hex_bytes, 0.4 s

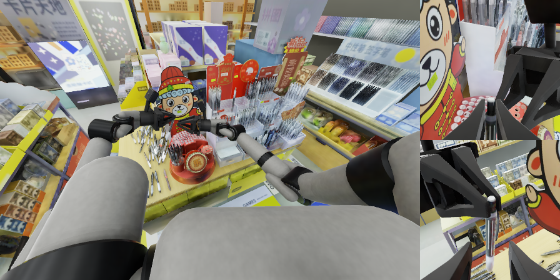R -125 367 470, -100 -8 -1, -3 31 95, 30. L -155 333 476, 74 31 59, 62 -2 -78, 9. Base. Camera 676, 1 71 71, 100 -2 0

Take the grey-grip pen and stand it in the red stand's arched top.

8008008008017FD7F5A898247F57FE7FE809815FFF800800800
